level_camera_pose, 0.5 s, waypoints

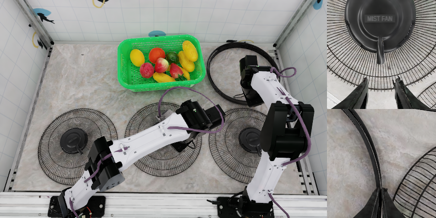R 396 809 415, 49 87 6, 14 -1 -99, 3. L 54 732 220, -13 98 12, 71 1 70, 29. Camera 857, 0 91 42, 100 0 0
R599702354549587506514499401003 L514683305487598512571501570029

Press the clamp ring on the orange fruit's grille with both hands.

R599702354548587506514500401016 L513683305487598512571501570030
